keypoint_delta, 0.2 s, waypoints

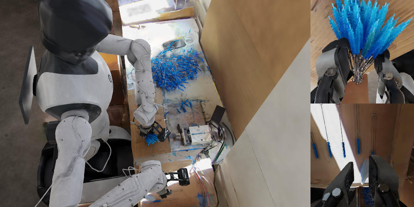R 44 1085 241, 26 97 4, 14 0 -99, 19. L -49 1152 547, -1 100 0, -59 0 -81, 31. Camera 1202, 0 84 55, 100 0 0

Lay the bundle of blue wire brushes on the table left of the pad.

R499501500500500505501500496 L491483551517501528487500473
